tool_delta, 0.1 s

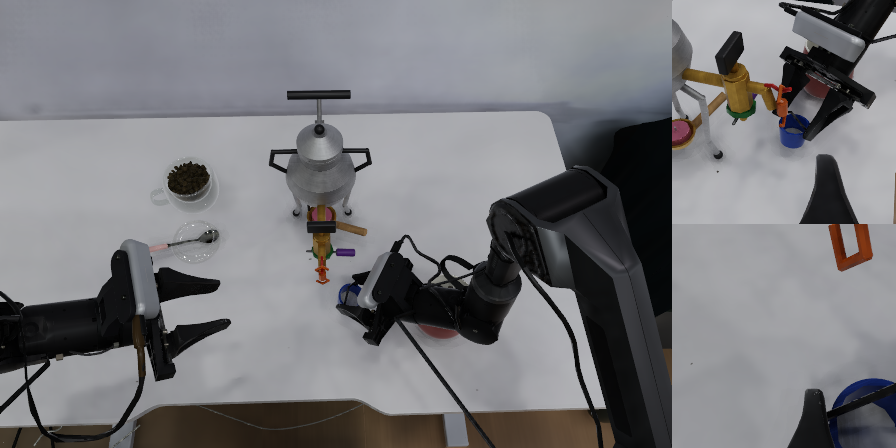R 33 781 309, -75 57 34, 43 1 91, 51. L -142 590 217, 85 42 31, 34 0 -94, 43. Camera 850, 1 87 49, 100 -1 0

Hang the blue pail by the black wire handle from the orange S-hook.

R506497501501503498459 L500500500500500500501
